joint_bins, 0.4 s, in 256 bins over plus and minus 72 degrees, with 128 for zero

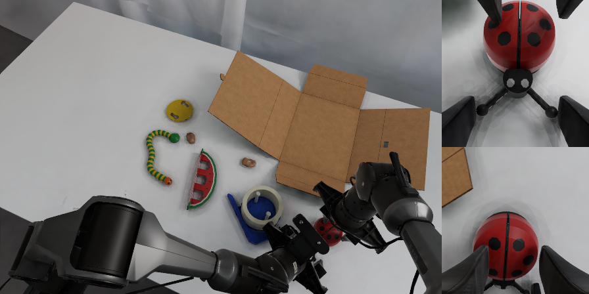R joints 2 104 -64 -1 58 46, 298 -199 61, -3 -2 -100, -47 -88 3, 40. L joints -66 126 -79 61 30 -93, 235 -155 22, 56 -32 -76, -50 -87 0, 70. Camera 26 -50 732, 45 20 -87, 41 -91 0

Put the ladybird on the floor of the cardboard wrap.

128 128 129 128 127 128 103 128 129 127 129 127 127 209
